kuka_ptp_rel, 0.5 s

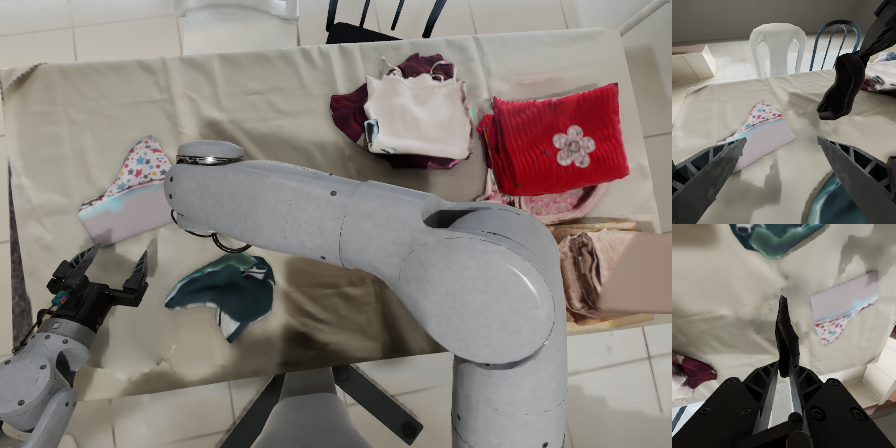R joints 24 -91 -36 -80 11 -7 46, 470 112 222, 32 17 -93, 8 98 21, 9. L joints 162 -29 -131 -132 -64 19 6, 352 305 180, 78 -20 -59, -25 -97 0, 83. Camera 284 -33 901, 11 -7 -99, -11 -99 6

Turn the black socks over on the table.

R: PTP_REL {A1 1.35, A2 19.26, A3 -7.61, A4 -17.79, A5 -10.66, A6 2.24, A7 -14.97}
R: GRIP(0.0)
